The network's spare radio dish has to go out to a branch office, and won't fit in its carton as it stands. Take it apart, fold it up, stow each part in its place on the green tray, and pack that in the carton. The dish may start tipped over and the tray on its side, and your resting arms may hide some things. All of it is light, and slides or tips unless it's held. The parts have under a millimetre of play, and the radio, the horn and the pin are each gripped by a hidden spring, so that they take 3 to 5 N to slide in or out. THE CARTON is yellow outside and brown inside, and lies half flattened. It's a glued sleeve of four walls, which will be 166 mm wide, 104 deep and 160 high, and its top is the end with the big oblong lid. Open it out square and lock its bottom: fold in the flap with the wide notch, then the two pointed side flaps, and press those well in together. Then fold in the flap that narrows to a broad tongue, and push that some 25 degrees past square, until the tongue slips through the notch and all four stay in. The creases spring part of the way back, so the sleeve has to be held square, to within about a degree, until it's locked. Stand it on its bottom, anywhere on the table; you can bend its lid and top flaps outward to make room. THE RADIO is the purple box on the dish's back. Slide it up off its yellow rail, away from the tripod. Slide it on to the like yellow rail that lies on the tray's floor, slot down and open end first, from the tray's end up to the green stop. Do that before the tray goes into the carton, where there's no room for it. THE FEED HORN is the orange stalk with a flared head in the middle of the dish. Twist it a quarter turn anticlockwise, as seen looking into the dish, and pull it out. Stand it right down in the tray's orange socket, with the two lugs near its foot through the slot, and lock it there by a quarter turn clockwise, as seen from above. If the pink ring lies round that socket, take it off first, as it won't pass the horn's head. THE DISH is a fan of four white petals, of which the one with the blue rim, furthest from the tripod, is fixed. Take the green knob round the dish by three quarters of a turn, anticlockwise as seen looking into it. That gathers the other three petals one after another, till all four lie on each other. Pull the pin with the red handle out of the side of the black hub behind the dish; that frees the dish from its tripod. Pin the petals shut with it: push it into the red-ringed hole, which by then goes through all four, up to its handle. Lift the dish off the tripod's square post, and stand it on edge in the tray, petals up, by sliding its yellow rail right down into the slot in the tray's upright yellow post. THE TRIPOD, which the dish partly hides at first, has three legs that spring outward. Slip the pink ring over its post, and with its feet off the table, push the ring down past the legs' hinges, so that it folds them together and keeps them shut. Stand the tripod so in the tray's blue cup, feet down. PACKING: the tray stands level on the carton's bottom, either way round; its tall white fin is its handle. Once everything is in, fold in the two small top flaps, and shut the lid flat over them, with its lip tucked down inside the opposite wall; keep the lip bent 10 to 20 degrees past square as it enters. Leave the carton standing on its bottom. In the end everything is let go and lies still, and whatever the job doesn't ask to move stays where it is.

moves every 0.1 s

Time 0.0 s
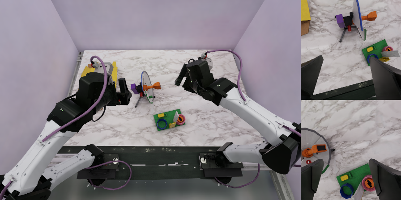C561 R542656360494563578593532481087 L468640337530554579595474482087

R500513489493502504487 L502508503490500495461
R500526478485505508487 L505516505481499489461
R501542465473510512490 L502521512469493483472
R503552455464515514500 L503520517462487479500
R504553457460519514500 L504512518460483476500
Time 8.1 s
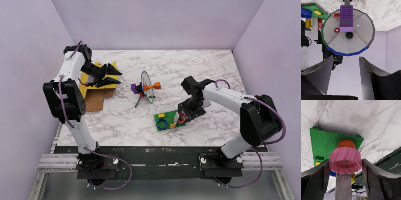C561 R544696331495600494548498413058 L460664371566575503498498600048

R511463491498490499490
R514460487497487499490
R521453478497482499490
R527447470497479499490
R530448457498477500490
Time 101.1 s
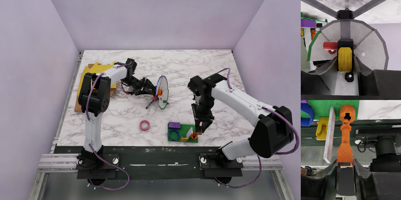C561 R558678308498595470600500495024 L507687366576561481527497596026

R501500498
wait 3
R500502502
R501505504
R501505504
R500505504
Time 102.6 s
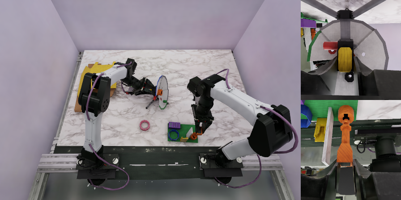C561 R558679308499595470600499495024 L507687366576561481527497596026

hold
hold
hold
hold
hold
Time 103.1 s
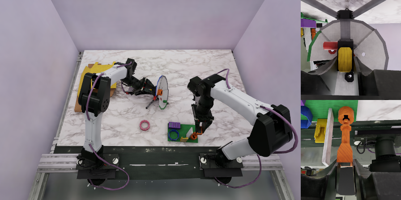C561 R558679308499595470600500495024 L507687366576561481527497596026

R500501499
R500503499
R500505499
R500506500
R500507500
R499507501
R500506500
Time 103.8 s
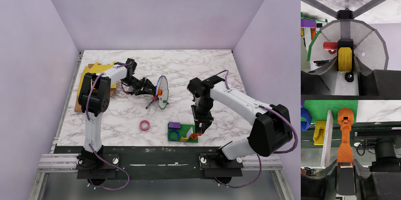C561 R558681308499595470600500495024 L507687366576561481527497596026

R499504501
R500503501
R500502501
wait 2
R500503501
R500505502
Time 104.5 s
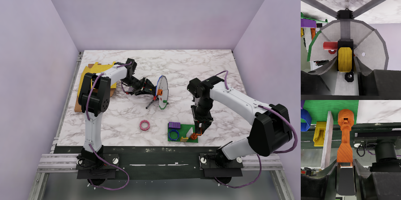C561 R558682308499595470600500495024 L507687366576561481527497596026

R500508504
R500510505501500500490
R499510506502500500490
R499509506503500500490
R499509507504500500490
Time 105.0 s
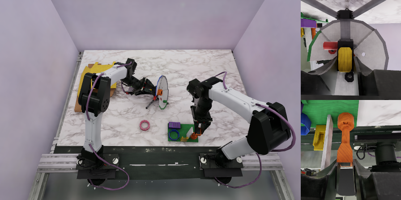C561 R558684308499595469600499495024 L507687366576561481527497596026

R499511508504500500490
R499513510505499500490
R499510510505499500490
R499510509505499499490
R499510509505500499490
R499510509505500499490
R499510509505500499490
R499510509505499500490
R499510509505499500490
R499510509505499499490
R499510509505499499490
R498507506503504500490
R498503502500509500490
R496503504501522500490
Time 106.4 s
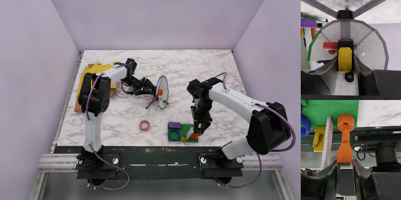C561 R558685308498595469600500492024 L507687366576561481527497596026

R495504505501534499490
R495504505502543499490
R495504505502546499490
R496504505502547498490
R497504505501547498490
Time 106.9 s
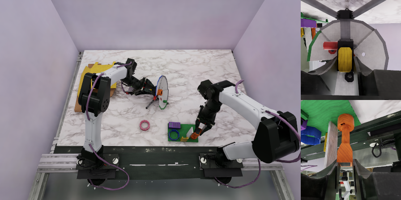C561 R559685308484595473585499448024 L507687366576561481527497596026

R498504504501545498490
R499504503500544498490
R500504502500543498490
R501504502499543498490
R501505501499543498490
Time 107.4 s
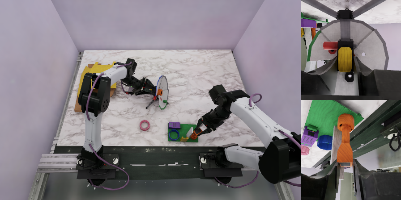C561 R559685308473595485550500413024 L507687366576561481527497596026

R501505501499543497490
R500505501498542497490
R500505500497542498490
R500505501496536498490
R501505500496530498490
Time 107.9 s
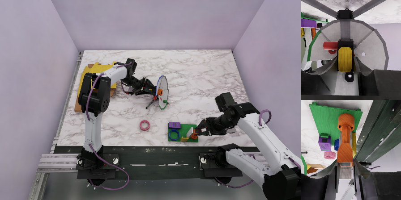C561 R559685308470595499508502400024 L507687366576561481527497596026

R501505500496520498490
R501505500496513498490
R501505499497508498490
R501505499497505498490
R501504498498503498490
